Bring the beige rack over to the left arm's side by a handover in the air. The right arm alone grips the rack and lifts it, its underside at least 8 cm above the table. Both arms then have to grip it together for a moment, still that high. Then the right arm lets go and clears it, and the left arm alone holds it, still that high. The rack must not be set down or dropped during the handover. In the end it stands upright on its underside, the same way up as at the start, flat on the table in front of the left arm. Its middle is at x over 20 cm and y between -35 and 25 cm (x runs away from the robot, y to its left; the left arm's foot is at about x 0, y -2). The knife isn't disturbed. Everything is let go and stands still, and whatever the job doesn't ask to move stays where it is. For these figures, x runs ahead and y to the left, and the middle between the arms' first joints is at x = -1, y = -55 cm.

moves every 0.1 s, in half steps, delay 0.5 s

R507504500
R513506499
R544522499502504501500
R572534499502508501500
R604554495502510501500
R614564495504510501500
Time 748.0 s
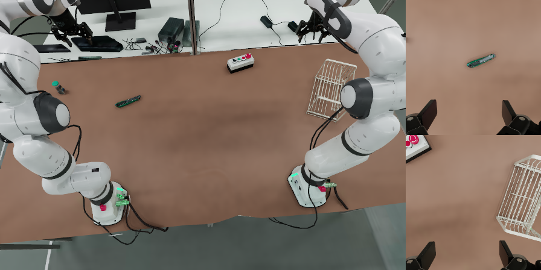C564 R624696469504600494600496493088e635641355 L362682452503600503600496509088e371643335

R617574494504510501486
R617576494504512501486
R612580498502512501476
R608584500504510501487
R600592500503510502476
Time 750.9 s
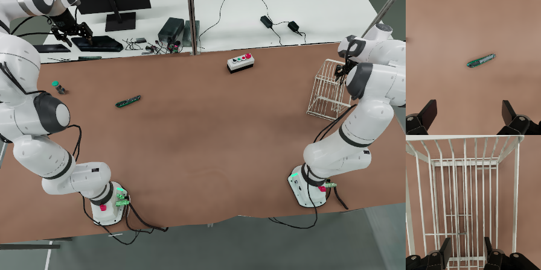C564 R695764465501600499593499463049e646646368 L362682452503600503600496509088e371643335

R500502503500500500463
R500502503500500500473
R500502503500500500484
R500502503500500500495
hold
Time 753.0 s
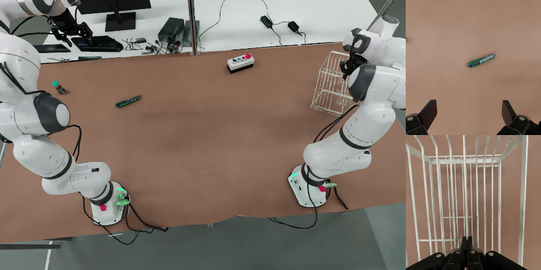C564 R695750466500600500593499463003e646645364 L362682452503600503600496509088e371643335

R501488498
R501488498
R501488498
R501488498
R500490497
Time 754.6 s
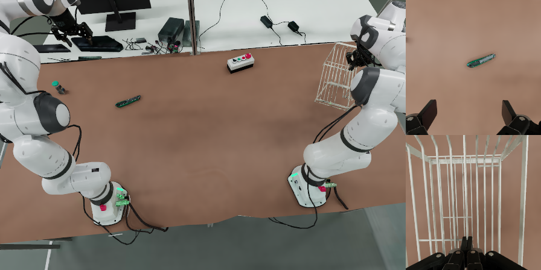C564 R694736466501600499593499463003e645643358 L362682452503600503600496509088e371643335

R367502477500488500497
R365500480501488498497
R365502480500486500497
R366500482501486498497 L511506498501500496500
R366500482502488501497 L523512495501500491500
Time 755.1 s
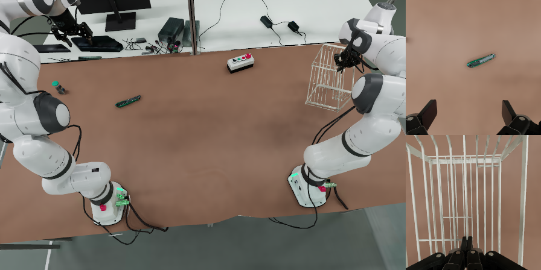C564 R672736462500600499596500471003e643641351 L362682452503600503600496509088e371643335

R365500480502488501497 L553530491503498478500
R363500479500488500497 L574540486507496469500
R361500483500488500497 L594554481509496460500
R361500483500488500497 L605560476509496455500
R364500485499486502497 L612564476509496453500
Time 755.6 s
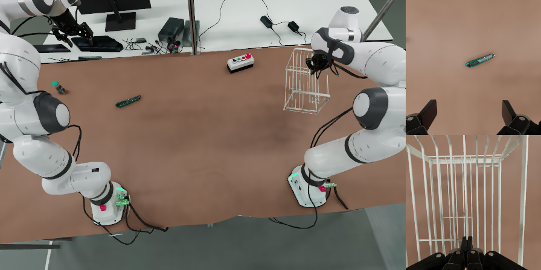C564 R635736457501600499599499484003e639639342 L365684452506600503599493508088e371643333

R366502486499486502497 L611564478511496454500
R362500484499488502497 L613562479511496454494
R362500484500488500497 L613560479509496453494
R361498483500488500497 L610560480509496453481
R362500484499488502497 L610560480509494453486
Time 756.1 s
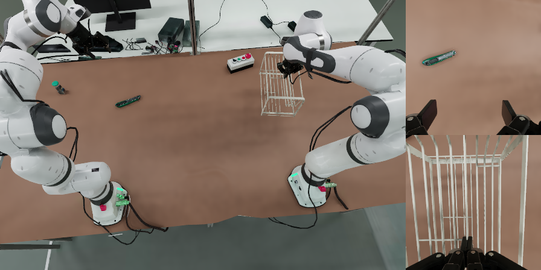C564 R599736451501600500600499497003e635639341 L389697447541591510590458510088e373640322

R364500485499488502497 L611558478511494454474
R363500486498486499497 L613558479512494452484
R361498485498486499497 L611558481510494451478
R361498485498488499497 L610562482509494453486
R372498488500488500497 L606558484509496455495
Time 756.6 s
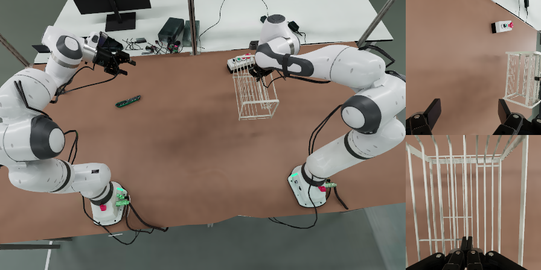C564 R563737446501600500600499509003e627641349 L419713441575564517564423509070e375639315

R382500488500490500497 L605554486509496455500
R402500490500492500497 L589546489508496461500
R420498492498492499497 L574542489507496469500
R451498497 L546522493505496479500
R468498500 L530514496503498485500
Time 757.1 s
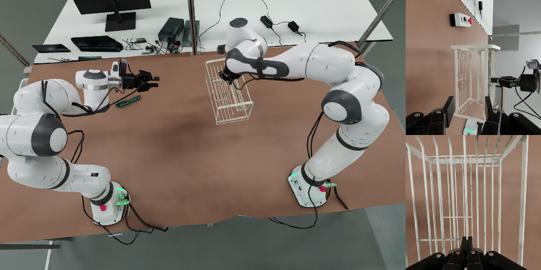C564 R527737441501600500598499522003e614647360 L448728435594525524525403504045e377641323

R489500502 L512504501502498494500
R494500501 L504500501
hold
hold
hold
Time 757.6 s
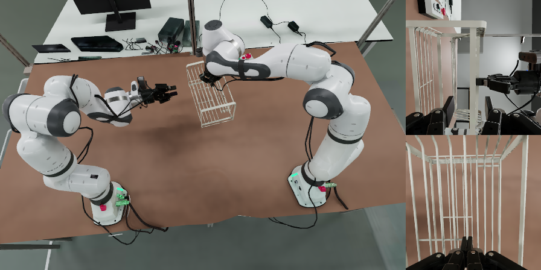C564 R509737439501600500596499527003e604653368 L465738432596500527500400500046e380645339

hold
hold
hold
hold
hold
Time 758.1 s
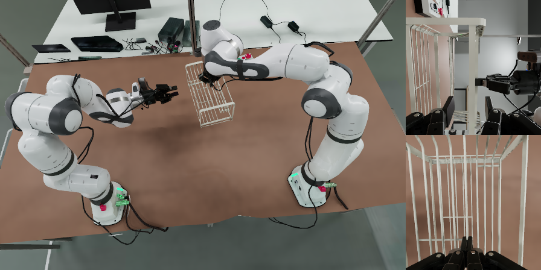C564 R508737439501600500596499527003e604654368 L465738432596499527499400499046e380645340

L511500505
L521500508
L555500519500502500500
L580502529
L592504533
L584504530
L560502523
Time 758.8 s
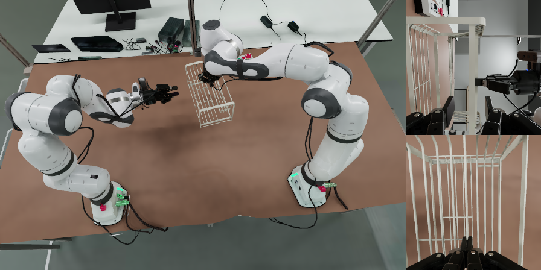C564 R508737439501600500596499527003e604654368 L467737432596499528499400499046e381646341

L545500519
L524502512501500498460
L513502506501500498460
L502504504500500500460
L500500503500500500466
